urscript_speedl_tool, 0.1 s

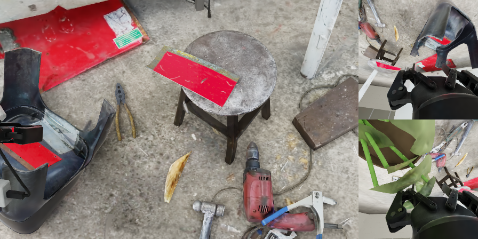R 375 705 140, 7 88 46, -98 -3 22, 88. L -307 711 324, 15 87 47, -98 9 16, 86. Camera 1102, 0 90 43, 100 0 0

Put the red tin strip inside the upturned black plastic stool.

speedl(in_tool([0.000, 0.000, 0.000, 0.00, 0.00, 0.00]), a=5) # right
rq_move(0) # right
speedl(in_tool([-0.053, -0.080, 0.106, 0.21, -0.01, -0.42]), a=5) # left
rq_move(17) # left
